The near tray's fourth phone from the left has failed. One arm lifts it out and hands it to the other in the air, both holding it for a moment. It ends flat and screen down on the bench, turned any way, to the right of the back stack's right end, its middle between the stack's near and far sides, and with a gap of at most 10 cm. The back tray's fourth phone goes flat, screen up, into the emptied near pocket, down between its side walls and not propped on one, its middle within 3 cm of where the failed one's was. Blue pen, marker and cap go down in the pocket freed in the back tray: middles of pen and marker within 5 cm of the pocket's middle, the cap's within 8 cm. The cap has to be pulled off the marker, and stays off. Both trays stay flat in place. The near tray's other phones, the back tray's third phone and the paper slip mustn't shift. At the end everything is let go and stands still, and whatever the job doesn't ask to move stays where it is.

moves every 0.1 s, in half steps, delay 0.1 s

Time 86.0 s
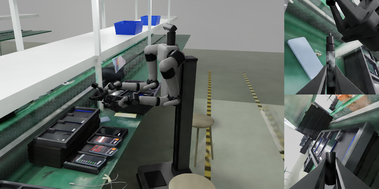C520 R408667681432511427462580547014e522658742 L439681684427528563528429565012e557661665

R502496500 L503498505
R500496500
hold
hold
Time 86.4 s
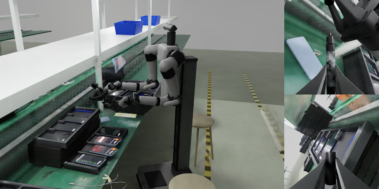C520 R408667681433511427463580547014e522657742 L439681685428528563529429565012e557661664

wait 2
R503494507509498498490 L489492483491498496490
R505490513519496498490 L479484465481496492490
R506480520524494501490 L465476443470494487490
R507482522527492500490 L457470433464492488490
R504490517521496498490 L465476443473492492490
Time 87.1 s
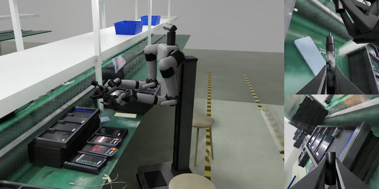C520 R409666683435522427462574556014e520657745 L436679680430540559524436573012e552660662

R504486517520496500490 L464478447473494492490
R508486520525492497490 L460484438466494487490
R502486517518494500490 L466482448475494493490
R498488508507500504490 L461484455473496490490
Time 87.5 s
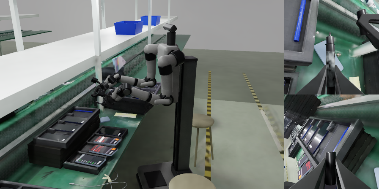C520 R411664687439534429461565565014e518655748 L429673671431553549520449584012e541658656

Re505502487 L453498453467498483490
R502504500e505502485 L431486452460500487490
R502504498 L426480465459504489490
L428494474462504486490
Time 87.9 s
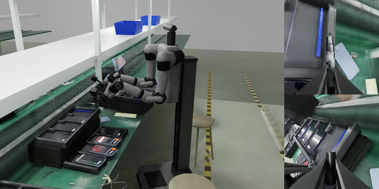C520 R410663688438536430461563567014e517655748 L419673663437569536517466593012e527651651

L425498476462504488490
L448490487475504494490e441440479
L445486490475504494490e438432484
L435496486470506489490
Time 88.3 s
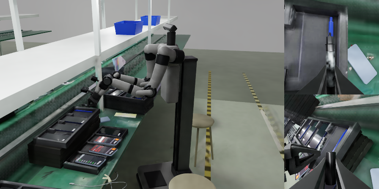C520 R410663687438536430461563567014e517655748 L407675661445580524519484597012e512639646

R500496500e501500484 L446492484475504493490
R500496500e502502482 L454490496485504501490
L465514501490502500490
L475528501491502496490
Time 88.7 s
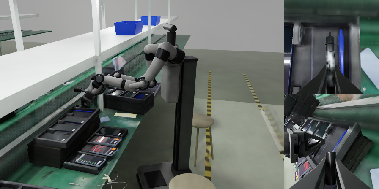C520 R410663687438535430461563567014e518656746 L397676659449585514521497598012e502626647

L479518502493502496490
L480498500494502501490
L484496501
L493504496
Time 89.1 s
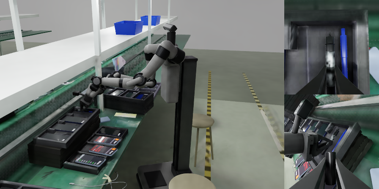C520 R410663688438536430461563567014e518656746 L395682660451587511523500597012e498621650

L499510496
L497510495
Re501500488 L497512495
Re501500486 L499510496
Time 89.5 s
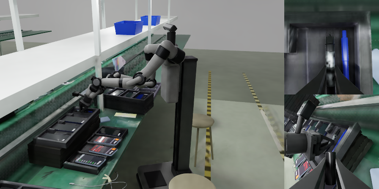C520 R410663688438536430461563567014e518656746 L394685660451586511523501597012e497620651

R500496498 L497502497
hold
hold
L501498496500498500515
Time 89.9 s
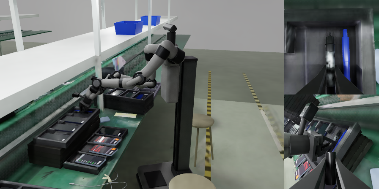C520 R410663688438535430461563567014e518656744 L394686660451586511523501597012e497620651

L501498496500498500515
L501498496498498500513
hold
hold
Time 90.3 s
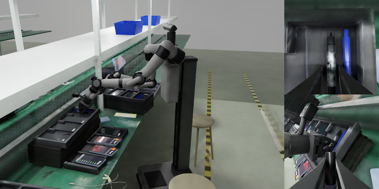C520 R410663687438536430461563567014e518656744 L394686660451586511523501597025e497620651

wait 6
L500484498
L500470498
R498504481508498500490 L506446493
R494508462516496499490 L517434487
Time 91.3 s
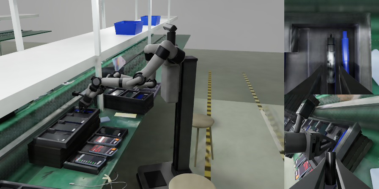C520 R410663688438536431461562568014e518656744 L394682660451586511522501598026e498621651

R496506460515494499490 L515450487502502502500
R492498459518496502490 L526482467501502504510
R489510455524496503490 L540500449502502502510
R493510439524494501490e471482463 L546510436502502502506
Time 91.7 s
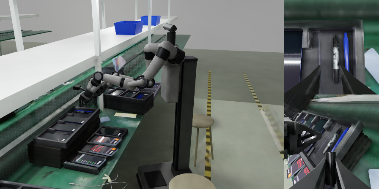C520 R409666680440544434459554573014e514654741 L397672655448584511522502597032e502625644

R487504446524496501490e469480454 L544504440503502505510
R487502446524496501490 L545502444505504505509
R489504445524494501490 L544504446505504503505
R492500470514496501490 L527504461
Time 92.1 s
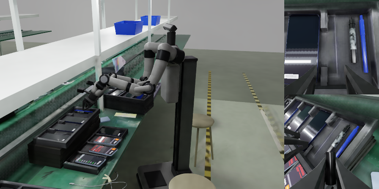C520 R408669669442556440456541580014e508651734 L406672642444582512523502597043e512632633

R490498471515496499490e482480459 L526500467503502503509
R488506461523496497490e475472444 L530494464507504506509
R490500443522494494490 L539496441505504507505
R492490459513496499490 L527502461
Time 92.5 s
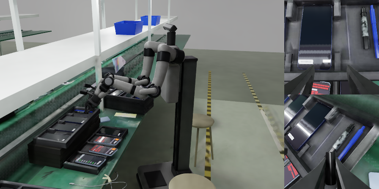C520 R406672663446565447455530584014e503646727 L412672632442580513523502597051e520634626

R489492467515496499490 L527502469503502503509
R487504464523496497490 L530492464507504508509
R489506457525496497490e472450441 L536494447505504507505e553494456
R490486463514496501490e488466450 L526502465e533490468
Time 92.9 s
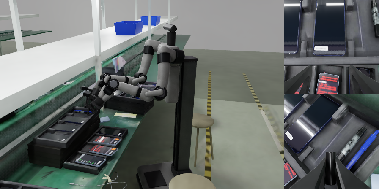C520 R404675656449574456453520586014e497639720 L418672623439578514523501597059e528636620

R496502462507496497490 L511500494
R491524477511498496490 L498492510
R490524479511498498490 L496492509
R486510481507500504490 L498494510
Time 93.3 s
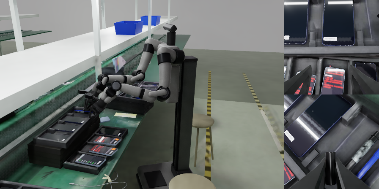C520 R404679650454580461451514586014e494633712 L421672618439578513523502597059e532635617

R485500484501500506490 L498494510
R488498491 L495494511
R490506500e504498491 L496494507
R492510500e506498489 L499496504
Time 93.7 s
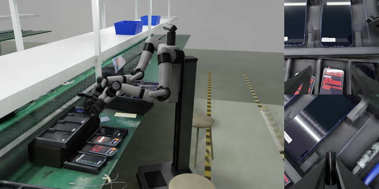C520 R403681648453580463451511586014e492630710 L421672619439578514524501597059e532635617

R495508493
R498508489
R495506497
R495500497
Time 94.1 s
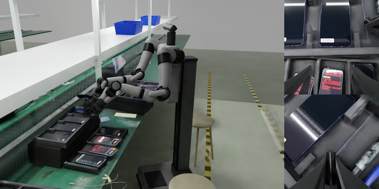C520 R403684648453580463451511586014e493630709 L421672619439578515524500597059e532635617

R495496497
R495494497499500504514
R493494496499500504512
R496496499500500502510
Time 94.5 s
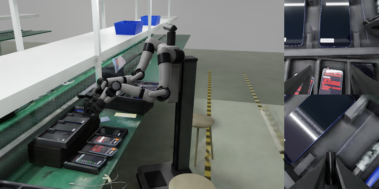C520 R402684648452580463451511586020e493630709 L421672620439578515524500597059e532635617

R498496500
R498496500
R498496500
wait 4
R500484500
R500468500
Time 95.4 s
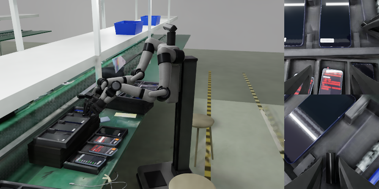C520 R402684648452579463451511586025e493630709 L420672620439578515524500597059e532635617

R515452514502500498513
R534446524503498497513
R547446539502500498529
R557460558503500495523
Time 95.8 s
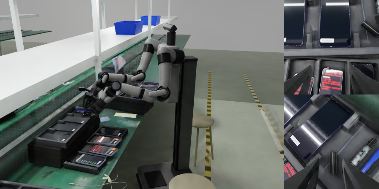C520 R404671650450577460450512586042e495634711 L420672620439578515524500597059e532635617

R543486538505500495512
R519504514505500497500e513508499
R514512501503498495500
R513506499
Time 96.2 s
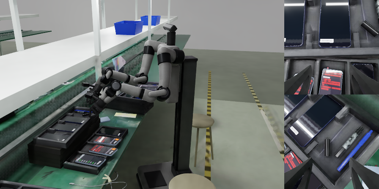C520 R409667656450578463452511587059e499639714 L420672620439578515524500597059e532635617

R508500500
R508500500
R506500501
hold
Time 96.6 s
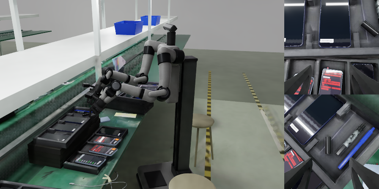C520 R410668657451579463451511587059e500639713 L420672620439578515524500597059e532635617

hold
hold
hold
hold
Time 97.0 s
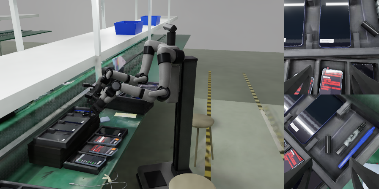C520 R410668657452579463451511587059e500639713 L420672620439578515524500597059e532635617

hold
hold
hold
hold
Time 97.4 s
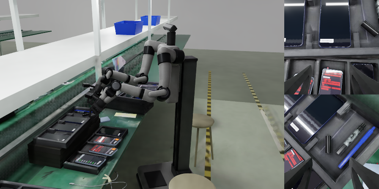C520 R410668657452579463451511587059e500639713 L420672620439578515524500597059e532635617

hold
hold
hold
hold
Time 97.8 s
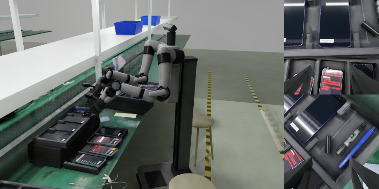C520 R410668657452579463451511587059e500639713 L420672620439578515524500597059e532635617

hold
hold
hold
hold
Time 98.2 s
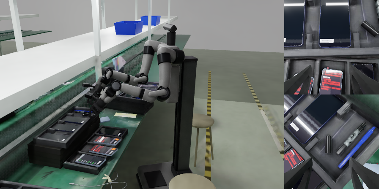C520 R410668657452579463451511587059e500639713 L420672620439578515524500597059e532635617

done
